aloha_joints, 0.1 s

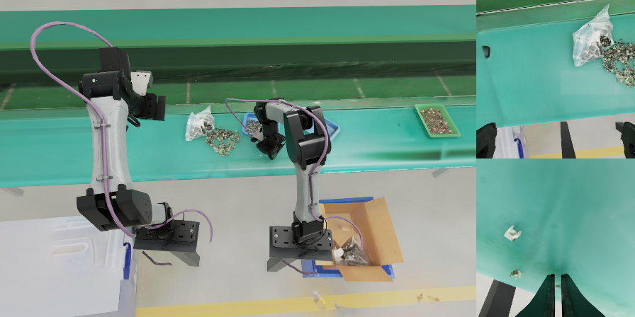R joints 20 122 83 -65 6 -26, 315 -135 17, -20 -18 -96, 72 -69 -2, 4. L joints 13 75 91 -78 5 11, 279 275 307, 48 1 -88, 0 -100 -2, 90. Camera -188 -9 894, 48 1 -87, 5 -100 2
[0.221, 1.307, 1.591, -1.363, 0.093, 0.199, 1.00, 0.347, 2.136, 1.450, -1.136, 0.101, -0.458, 0.05]

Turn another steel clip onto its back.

[0.221, 1.307, 1.591, -1.363, 0.093, 0.199, 1.00, 0.355, 2.139, 1.442, -1.149, 0.120, -0.436, 0.01]
